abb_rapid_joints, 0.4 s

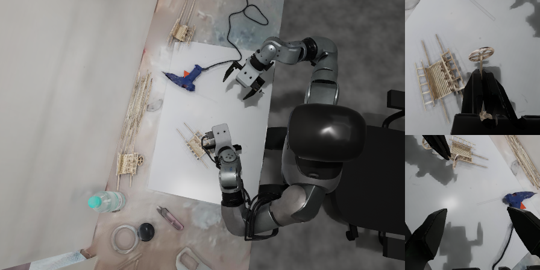R joints 0 -65 -30 -46 26 54 64, 221 -183 152, 42 49 -77, 87 -46 18, 82. L joints -56 38 -41 -27 -76 71 21, 242 -28 69, 30 -59 -74, -89 -46 0, 2. Camera 249 185 978, 5 -22 -97, -98 -22 0
T_ROB_R: MoveAbsJ [-0.4,-64.8,-29.8,-45.9,25.5,54.1,64.2], vmax, fine, tool0;
T_ROB_R: g_MoveTo 81.8;
T_ROB_L: MoveAbsJ [-56.1,37.9,-41.3,-26.6,-76.2,70.9,20.8], vmax, fine, tool0;
T_ROB_L: g_MoveTo 2.2;

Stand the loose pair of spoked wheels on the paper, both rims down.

T_ROB_R: MoveAbsJ [-9.0,-71.9,-17.7,-42.9,27.4,50.2,60.6], vmax, fine, tool0;
T_ROB_L: MoveAbsJ [-56.2,39.2,-45.4,-30.9,-70.8,68.8,13.2], vmax, fine, tool0;
T_ROB_L: g_MoveTo 0.0;
